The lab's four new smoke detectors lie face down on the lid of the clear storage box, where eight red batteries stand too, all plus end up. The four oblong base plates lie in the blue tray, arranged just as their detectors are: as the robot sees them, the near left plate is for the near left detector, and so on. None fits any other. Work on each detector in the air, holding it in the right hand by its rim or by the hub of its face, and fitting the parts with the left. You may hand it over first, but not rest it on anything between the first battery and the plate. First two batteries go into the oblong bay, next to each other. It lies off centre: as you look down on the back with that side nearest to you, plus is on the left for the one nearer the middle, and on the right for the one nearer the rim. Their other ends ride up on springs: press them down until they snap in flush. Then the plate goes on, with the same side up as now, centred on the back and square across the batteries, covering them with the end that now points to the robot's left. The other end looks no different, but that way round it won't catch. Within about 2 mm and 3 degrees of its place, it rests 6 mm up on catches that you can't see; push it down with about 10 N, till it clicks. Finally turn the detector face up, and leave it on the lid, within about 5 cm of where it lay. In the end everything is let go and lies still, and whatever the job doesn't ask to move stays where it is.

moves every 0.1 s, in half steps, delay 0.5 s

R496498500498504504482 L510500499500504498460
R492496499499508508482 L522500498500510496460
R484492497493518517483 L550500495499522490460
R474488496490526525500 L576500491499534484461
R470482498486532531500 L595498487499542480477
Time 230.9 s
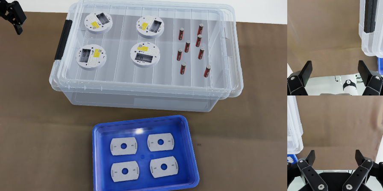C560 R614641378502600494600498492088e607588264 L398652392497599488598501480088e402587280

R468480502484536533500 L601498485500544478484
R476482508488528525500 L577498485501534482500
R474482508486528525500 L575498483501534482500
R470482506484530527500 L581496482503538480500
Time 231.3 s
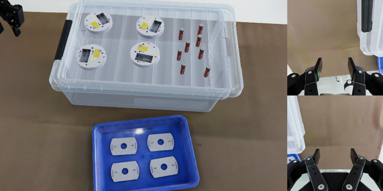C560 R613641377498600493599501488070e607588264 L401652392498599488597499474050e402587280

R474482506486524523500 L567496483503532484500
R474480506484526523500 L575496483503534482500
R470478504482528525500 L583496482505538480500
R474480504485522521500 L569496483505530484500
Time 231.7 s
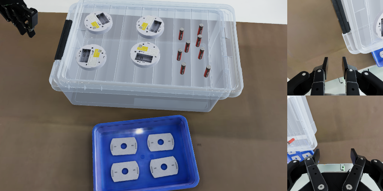C560 R610640377482598488595514473070e609589268 L414653391504599488589491456030e404587280

R476480504482524523500 L573496485507532483500
R472478504480526525500 L581494486509536479500
R476480504481522521500 L567494487509530481500
R476480506480524523500 L573496487509532481500
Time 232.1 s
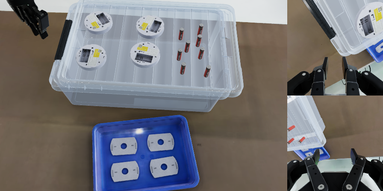C560 R605638376468593483588523458070e610590272 L426653390511598487578483439030e405587280

R472478504476526526500 L581496486511536479500
R476480504479520521500 L569496489511530483500
R478480504477520522500 L575496489511532481500
R474478502476522524500 L583496486513536479500
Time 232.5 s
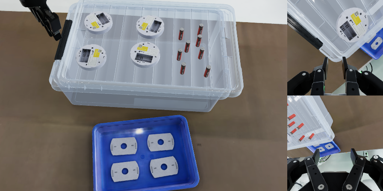C560 R602636376457588481580528447070e611591274 L436652388516598486567479428030e406588280

R478480504479520519500 L567496489511530483500
R478478502475520522500 L573498489513530481500
R474476502472522524500 L583496488513534479500
R478478502477518522500 L570496491511528481500
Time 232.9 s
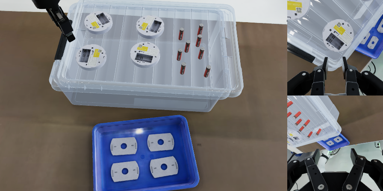C560 R599635376445581477571530436070e612593277 L446652387521597486552476418030e407588280

R478480502473518522500 L576498491513530481500
R474478500470518524500 L584498492515534479500
R478480498475514520500 L570498495513528483500
R478482498473516522500 L576500495515530481500
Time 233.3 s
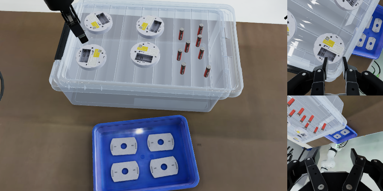C560 R595633375435572475561529426070e614594279 L457652385527595486536477410030e408588280

R474480496470518524500 L586498496517534479500
R478482496473514522500 L572500499513528481500
R476482494470514524500 L578502497515530481500
R474478494466514526500 L586500498517534479500
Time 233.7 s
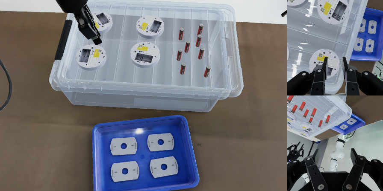C560 R592631375426562473551524417070e615595281 L467652384532594486519479404030e409588279

R478480494471512522500 L572500499513528481500
R479482493471512522500 L574502499513526481500
R479482493473510520500 L570504501513524483500
R479480493473510520500 L568504501515524483500
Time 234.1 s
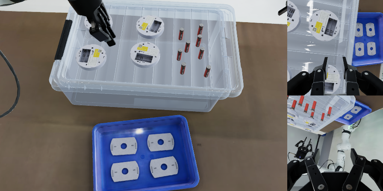C560 R589629375418550471542517411070e616596283 L479651382538592487501485401030e410588280

R483484493479508517500 L560512502511518485500
R488486495483506513500 L548518501509514487500
R492486495487504511500 L538520501505510490500
R492484495489502511500 L530520502505508492500
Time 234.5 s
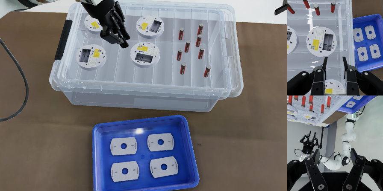C560 R586628375413539470536509407070e617596283 L487652381542590486487491401030e411588281

R494484494491502511500 L526516502505506492500
R494486496493502509500 L522510502504504494500
R496488498495502508500 L520510501504502494500
R496490498496502506500 L518512501504500494500
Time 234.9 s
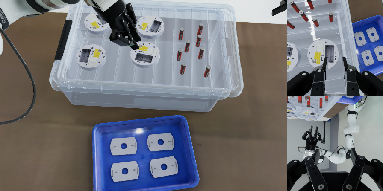C560 R584627375410531470532501405070e617596283 L495654380545588486477497403030e413589282

R498490498496502506500 L518516501504500494500
R498490498496502506500 L518514501502502494500
R498490496496502506500 L516508501502502494500
R498494496 L514502503502502494500
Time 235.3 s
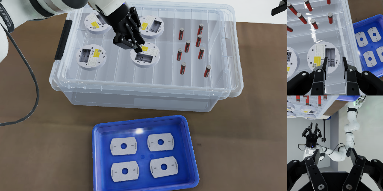C560 R583626374409529469532500405070e617596283 L497656380546588486475498403030e413589283

R498496498 L514500503502500494500
R498498498 L514498503504500494500
R498498498 L514498503504500494500
L510500501
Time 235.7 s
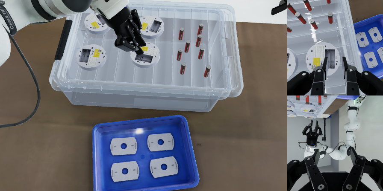C560 R583626375409527470531499405070e617596283 L497658380546588486476498403030e413589283

L506502500
hold
hold
hold
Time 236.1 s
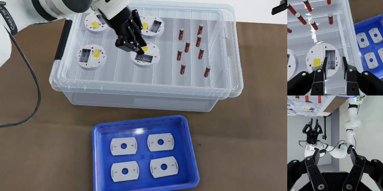C560 R583625374408525470531499405070e617596283 L499658380547587487475499403030e413589283

hold
hold
hold
hold
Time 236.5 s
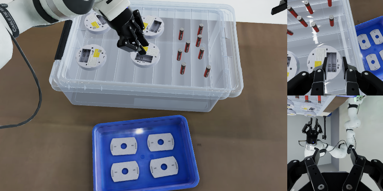C560 R583625374408525470531499405070e617596283 L500659381548587487475500403030e413589283

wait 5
L498506496
L498514494
L497532490
L495548486500502500500
L495556482
L495558482
L495548486
L497540488
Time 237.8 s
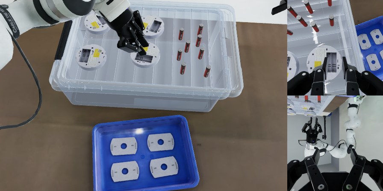C560 R583625374408525470531499405070e617596283 L500660380548587487475500403030e413589283

L499528492
L500518494
L502510496
L502502498
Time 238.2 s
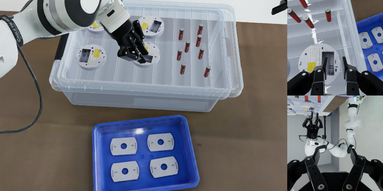C560 R583625374408525470531499405070e617596283 L499668379548587487474500403030e414589283

hold
hold
L502498498500500500469
L502498498500500500469
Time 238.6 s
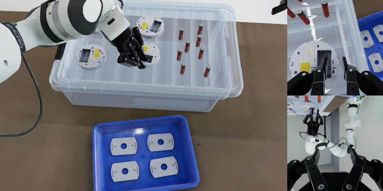C560 R583625374408525470531499405070e617596283 L499673378548587487475500403030e414589283

L502498498500500500470
L502498500500500500485
L502498500500500500484
L502498500500500500484
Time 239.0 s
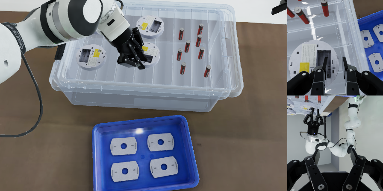C560 R583625374408525470531499405070e617596283 L498673378548587487475500403030e414589283

hold
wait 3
R488504499498498500500 L498490502
R478508498496496500500 L498480502
R452516497490492501500 L498452502502504498490
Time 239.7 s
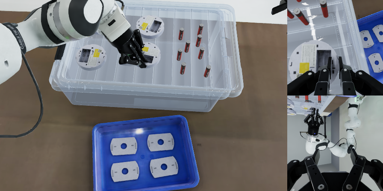C560 R583625374408525470531499405070e617596283 L499673377548587487474500403016e414589282

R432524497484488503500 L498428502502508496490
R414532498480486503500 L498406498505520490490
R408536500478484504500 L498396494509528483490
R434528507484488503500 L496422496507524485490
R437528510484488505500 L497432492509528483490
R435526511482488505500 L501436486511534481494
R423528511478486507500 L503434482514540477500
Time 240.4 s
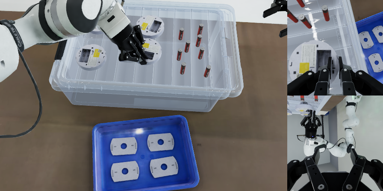C560 R576627373409523465534495406070e616596284 L500668378549586488473502404016e413589281

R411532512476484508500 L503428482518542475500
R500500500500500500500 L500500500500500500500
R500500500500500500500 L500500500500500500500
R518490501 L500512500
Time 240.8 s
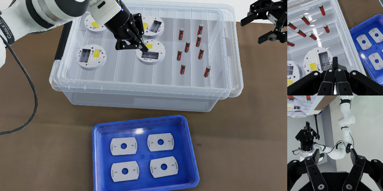C560 R563632371412520457542487410070e612598287 L500654376556582486459512409000e412588278

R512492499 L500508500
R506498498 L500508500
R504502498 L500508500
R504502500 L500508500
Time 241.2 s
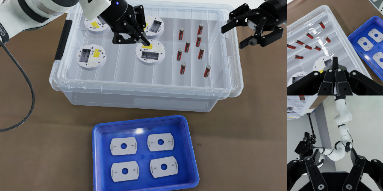C560 R555635370414516452545482413070e611599289 L501647375560578485452521415000e412587277

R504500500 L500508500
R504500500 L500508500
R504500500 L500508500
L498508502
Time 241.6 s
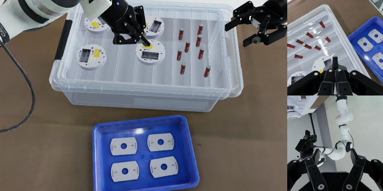C560 R556633370413516453545483412070e611599288 L502647375560578485452521415000e412587277

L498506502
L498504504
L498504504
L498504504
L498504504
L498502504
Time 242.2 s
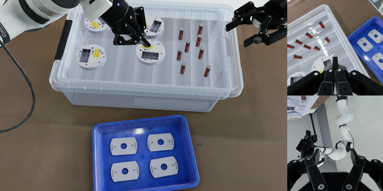C560 R557634370413517453544482412070e611599288 L502648375560578485452520415000e412587277

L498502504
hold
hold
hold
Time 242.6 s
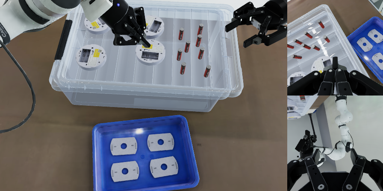C560 R556634370414516452545482412070e611599288 L502648375560578485452520415000e412587277

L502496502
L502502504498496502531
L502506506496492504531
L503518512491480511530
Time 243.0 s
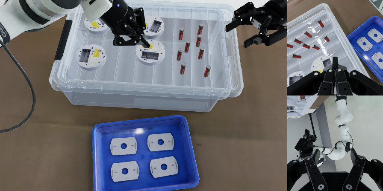C560 R557634370414516452545483412070e611599288 L501649375560579484452520415000e412587277

L503528516485470515517
L505538518481460519500
L507542518479456519500
L509548517479456519500
L509548515481458517500
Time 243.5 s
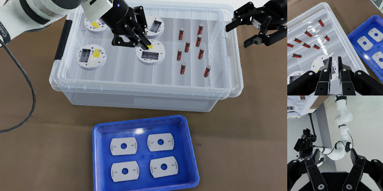C560 R557634370414516452545483412070e611599288 L501649376559579485452520414020e412587277

L507536510487468513500
L508532503491478509500
L508528499492484505500
L508528497494486504500
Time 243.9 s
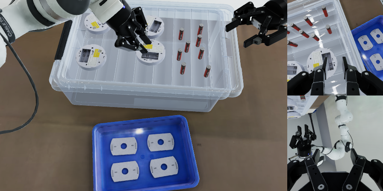C560 R557634370414516452545483412070e611599288 L501656379553584490469508405031e413588280

L506528496494488504500
L506526494496488504500
L505524492496490502500
L505522492496492502500
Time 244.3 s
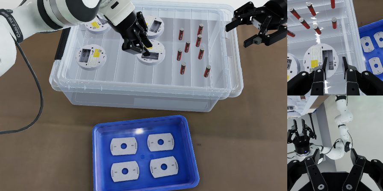C560 R557634370414516452545483412070e611599288 L503661381549586491479502402031e414589282

L503522492496492502500
L503516492496492502500
L502510494496492500500
L501506492498494500500
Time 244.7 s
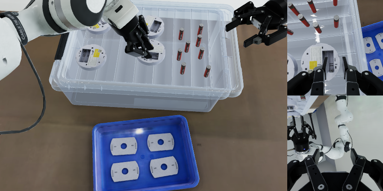C560 R557633370414516452545483412070e611599289 L504664381549587492482501402031e414589283

L499504492498494500500
L499502492498494500500
L499502492496494500500
L499500492496494500500
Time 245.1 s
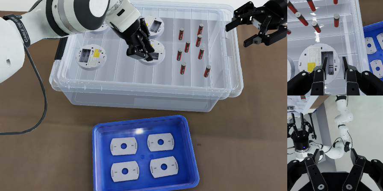C560 R557634370414516452545483412070e611599289 L504667381549587492482500402031e415590283

L498498494
L496498496
L494498498
L496496498
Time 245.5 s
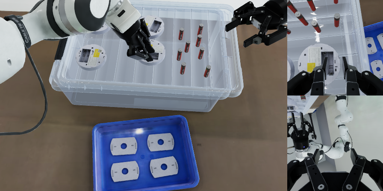C560 R557634370414516452545483412070e611599289 L505667381548587492483500401031e415590284

L498496496
L500496496
L500496496
L500496496
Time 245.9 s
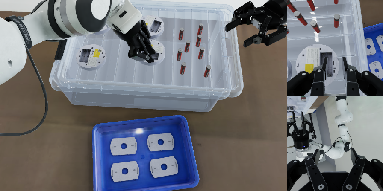C560 R557634370414516452545483412070e611599289 L505668380548587492485499401031e415590284

L498498496
hold
hold
hold
hold
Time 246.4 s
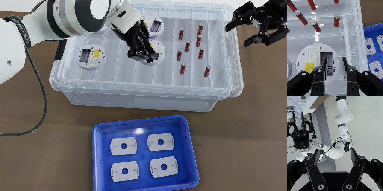C560 R557634370414516452545483412070e611599289 L505668380548587492485499401031e415590283

hold
L502504502
L502508502
L504518502
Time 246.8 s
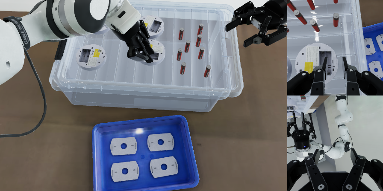C560 R557634370414516452545483412070e611599289 L504668380548587492485499401031e415589283

L504526502
L504530504
L506530504
L508526503
L510520505
L511514507
L511510507504504496500
L511508507504504496500
